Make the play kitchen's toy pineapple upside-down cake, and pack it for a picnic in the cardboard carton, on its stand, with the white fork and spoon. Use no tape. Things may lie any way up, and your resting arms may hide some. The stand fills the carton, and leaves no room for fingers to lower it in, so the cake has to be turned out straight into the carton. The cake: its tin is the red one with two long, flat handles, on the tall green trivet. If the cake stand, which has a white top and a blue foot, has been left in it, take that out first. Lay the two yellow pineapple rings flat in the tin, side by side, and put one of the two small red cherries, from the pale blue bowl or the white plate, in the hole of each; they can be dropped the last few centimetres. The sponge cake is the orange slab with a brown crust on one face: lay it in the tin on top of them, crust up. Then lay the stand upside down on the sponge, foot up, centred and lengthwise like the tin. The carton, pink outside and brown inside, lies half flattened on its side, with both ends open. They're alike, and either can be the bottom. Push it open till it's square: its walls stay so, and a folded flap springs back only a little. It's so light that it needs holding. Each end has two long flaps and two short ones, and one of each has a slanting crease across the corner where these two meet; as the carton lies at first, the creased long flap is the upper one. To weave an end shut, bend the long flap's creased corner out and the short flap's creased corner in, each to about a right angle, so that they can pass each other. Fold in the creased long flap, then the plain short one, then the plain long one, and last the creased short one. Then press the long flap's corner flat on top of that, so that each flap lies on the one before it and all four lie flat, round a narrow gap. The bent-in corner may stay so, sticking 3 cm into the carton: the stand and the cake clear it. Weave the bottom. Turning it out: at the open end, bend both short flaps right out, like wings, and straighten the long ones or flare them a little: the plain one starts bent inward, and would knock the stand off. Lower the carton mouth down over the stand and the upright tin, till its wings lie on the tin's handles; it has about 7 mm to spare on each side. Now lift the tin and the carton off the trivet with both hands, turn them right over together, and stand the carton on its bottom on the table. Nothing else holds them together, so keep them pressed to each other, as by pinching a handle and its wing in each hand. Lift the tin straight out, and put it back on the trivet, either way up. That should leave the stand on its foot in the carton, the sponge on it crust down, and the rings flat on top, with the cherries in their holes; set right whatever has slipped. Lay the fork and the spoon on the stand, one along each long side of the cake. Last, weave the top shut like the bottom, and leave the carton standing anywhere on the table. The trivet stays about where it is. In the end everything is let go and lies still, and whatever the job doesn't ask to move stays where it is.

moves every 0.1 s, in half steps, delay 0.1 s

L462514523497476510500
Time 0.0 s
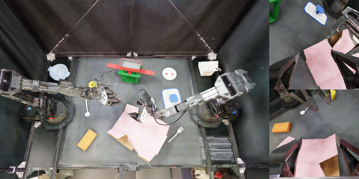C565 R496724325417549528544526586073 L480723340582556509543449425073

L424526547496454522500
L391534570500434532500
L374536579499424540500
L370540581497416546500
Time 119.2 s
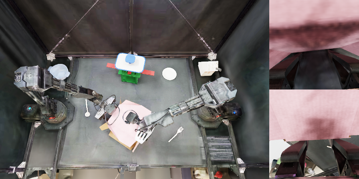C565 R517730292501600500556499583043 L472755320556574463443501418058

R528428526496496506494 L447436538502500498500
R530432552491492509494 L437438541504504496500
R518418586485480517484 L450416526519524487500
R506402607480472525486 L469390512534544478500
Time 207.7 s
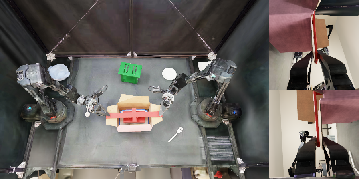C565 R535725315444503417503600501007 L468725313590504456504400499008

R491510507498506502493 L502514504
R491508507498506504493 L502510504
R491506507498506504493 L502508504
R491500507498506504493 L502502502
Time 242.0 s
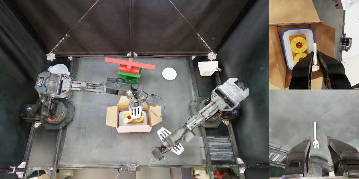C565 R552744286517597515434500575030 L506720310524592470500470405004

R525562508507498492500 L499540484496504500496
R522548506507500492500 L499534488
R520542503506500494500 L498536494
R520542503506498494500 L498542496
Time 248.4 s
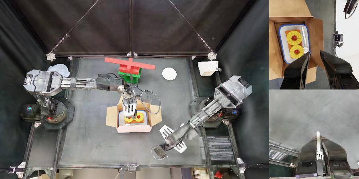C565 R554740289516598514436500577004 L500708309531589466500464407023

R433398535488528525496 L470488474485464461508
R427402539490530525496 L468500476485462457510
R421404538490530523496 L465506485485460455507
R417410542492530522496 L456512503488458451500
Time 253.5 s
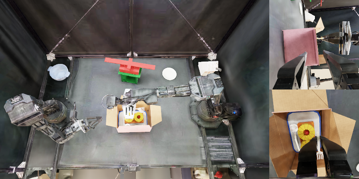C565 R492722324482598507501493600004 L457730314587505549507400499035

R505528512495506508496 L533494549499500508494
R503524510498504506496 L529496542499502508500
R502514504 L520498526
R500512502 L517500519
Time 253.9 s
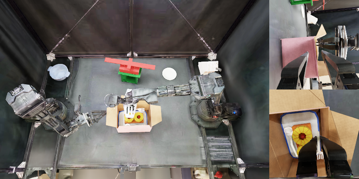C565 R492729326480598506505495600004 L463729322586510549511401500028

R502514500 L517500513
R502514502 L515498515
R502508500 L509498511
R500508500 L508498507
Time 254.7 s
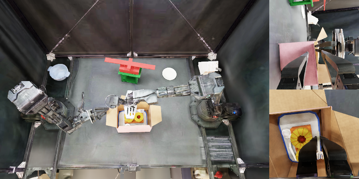C565 R492733326478598505506496600004 L466729326587510548512401500028

R502514500
R502508500
R502504500
R502504500
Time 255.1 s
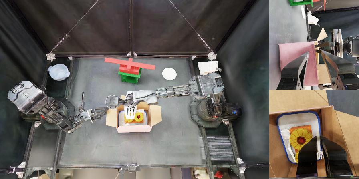C565 R492735326479598505506496600004 L466729326587511548512401499028

hold
hold
hold
R500502500500504500496
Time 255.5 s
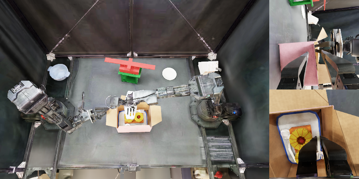C565 R492735326479598505506496600004 L466729326587511548513401499028

hold
R502502500500504500496
R500502500500506500496
R500500500500504500514 L502500498
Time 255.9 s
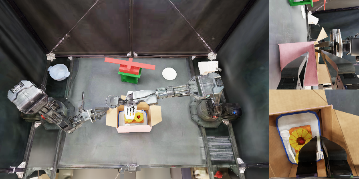C565 R492735327479598506509496600004 L466729326587511548513401499028

R500500498500500500510 L502502498
R500500498500500500506 L504504498
L504502496
R500496498 L504502496500500498472
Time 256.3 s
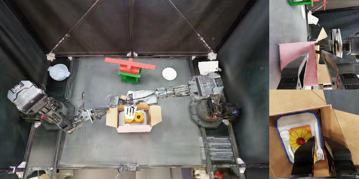C565 R492736327479598506510496599013 L466729326587511548513401499028

R500492498 L504502496500500498472
R500468498 L504502496498500498486
R498446498 L504500496
R496420498 L504502496
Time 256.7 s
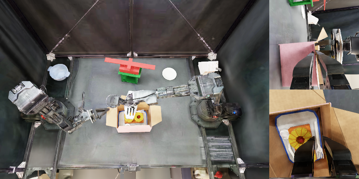C565 R493734327481598506510496599013 L466729326587511548513401499002

R494400498 L504500496
R488394503497488508500 L504500496502500502498
R483398511495476510500 L504500496504500506498
R469424536489450515494 L504496494518502521498
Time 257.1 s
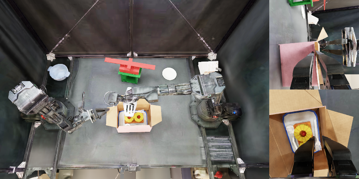C565 R492722327481598505506496600013 L467729326587511548514401497002

R458448557484430521494 L504492494531504536498
R453466569484424529490 L506490494541504549498
R451480565486426533494 L506490494544506553498
R461498539490450525500 L509490493544506555498
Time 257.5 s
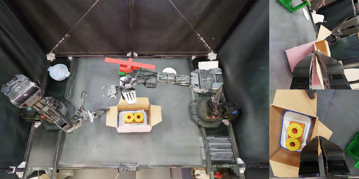C565 R486715337471595487464502593000 L467728326584521550537411474002

R475510516493474518500 L509490491544504553498
R484510497497488510500 L511492489544504553498
R494512494498494504500 L511492489544504553498
R498508494 L511494487544506555498
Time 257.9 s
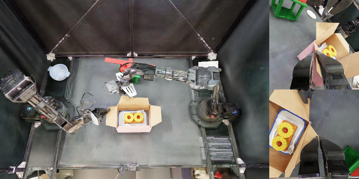C565 R482717342465591479449500586000 L467727325577532555563443447002

R498502494 L513494487544506553498
R500500496 L513496487546504554498
R500500496 L513498487546504554498
R498498496 L513498485546504554498
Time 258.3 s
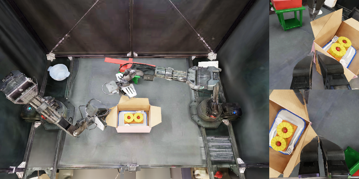C565 R482718342465591479449501586000 L468726325566539564572489432002

R498496496 L513500485546504554498
R498496496 L511500487539504545498
R498496496 L509502487533502537498
R498496496 L507500488519500519498
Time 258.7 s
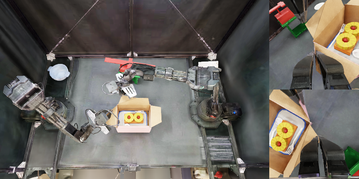C565 R482718342466591479449501586000 L469726324556539573566533432002

R498498496 L507500488506500506498
R500498498 L505500490
R500498498 L505500492
L505500490
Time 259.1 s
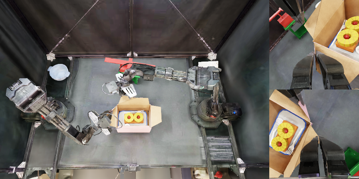C565 R482718341465591478448501586000 L469726324553538576563542435002

L505500490
L505500490
L505500490
L505500490
L505500492
L504498494
L504498494
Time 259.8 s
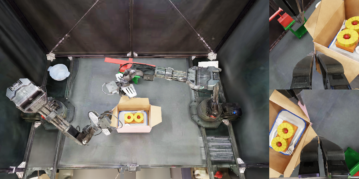C565 R482718341465591478448501585000 L470726324553538576563542435002

L502500494
L502498494
L502500496
L502500496
L502500496
L502500496
L502500496
L502500496
L502500496
L502498496
L502500496
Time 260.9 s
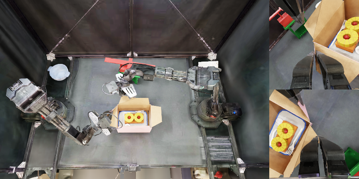C565 R482718341465591478448501585000 L470726323553538576564541435002

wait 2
R504508502
R512520505
R518532507498492504500
R521538514495488508500
R519534515493488510500
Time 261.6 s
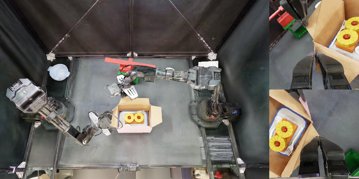C565 R484722340465591476444501583000 L470726323553538576564541435002

R517532517493490508500
R511520513496494504500
R507512509
R506492527
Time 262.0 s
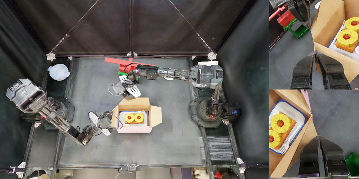C565 R486727343463588471440500580000 L470726323554538575563541434002

R506478549
R517466563496496502500
R525460568494494504500
R555476538485480511500
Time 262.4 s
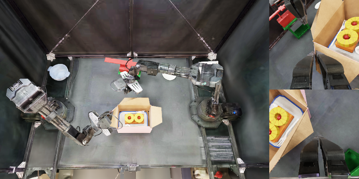C565 R489725349464588469437502578000 L470726323554538575563541434002

R580490504477466518500
R600510481468464524500
R606518470464468527500
R585516468468480524500
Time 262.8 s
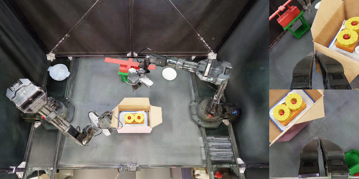C565 R502724350462578451422501563000 L470726323554538575563541434002

R565512467475490518500
R534508470483496509500
R516506479490500501500
R505504488
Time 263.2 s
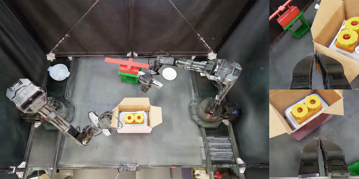C565 R512725346457567440418499557000 L470726323554538575563541434002

R504504494
R504504496
R502504494
R502506494
R502506494
R502506496
R502506496
R502506496
R502506494
R502506494
R502506496
R502504496
R502504498
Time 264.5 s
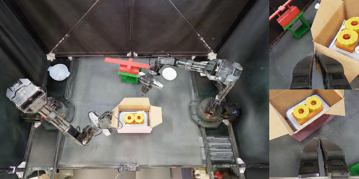C565 R513725345457567439418500558000 L470726323554538575563541434002

R500504498
R500504498
R500504498
R500504498
R500504498
R500504498
R500504498
R500504498
R502504500
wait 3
R491500491
R483496485
R474490470
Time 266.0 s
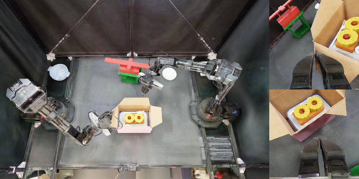C565 R513726344458566438418501557000 L470726323554538575563541434002

R469482464504500500500
R475478454508504499500
R484474449510506497500
R490478445512506499500
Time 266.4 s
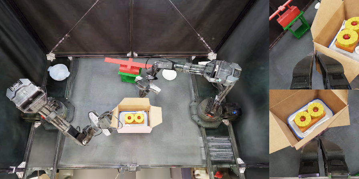C565 R509724337459568440419503559000 L470726323554538575563541434002

R496488442512506497500
R498506440512506495500
R498518440512504495500
R500526450510504497500
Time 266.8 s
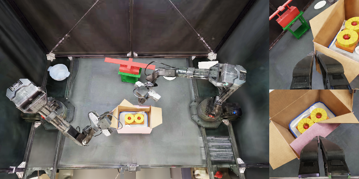C565 R508724329459574447422502563000 L470726322554538575563541434002

R501528460510504497500
R502528472508504497500 L498500506
R501524480506502496500
R501516490
